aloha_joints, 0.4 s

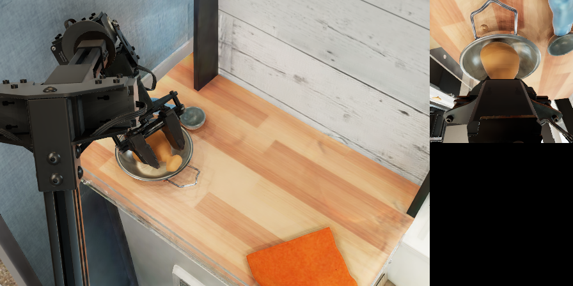R joints 44 37 -7 -22 89 -27, 277 196 49, -7 -60 -80, 98 -19 6, 30. Camera -2 -120 614, 46 39 -80, 64 -77 0
[0.775, 0.653, -0.124, -0.388, 1.558, -0.474, 0.61]

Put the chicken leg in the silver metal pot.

[0.770, 0.662, -0.122, -0.383, 1.553, -0.471, 0.91]
